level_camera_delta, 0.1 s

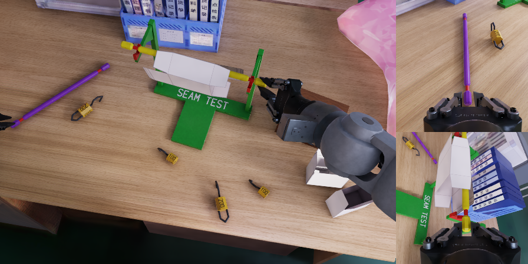R 134 830 460, -37 58 72, 21 -71 68, 15. L -524 1128 507, 55 72 42, 61 0 -79, 22. Camera 1163, 0 92 39, 100 0 0

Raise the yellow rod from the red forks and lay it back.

R499504501500500500485 L500500500500500500501
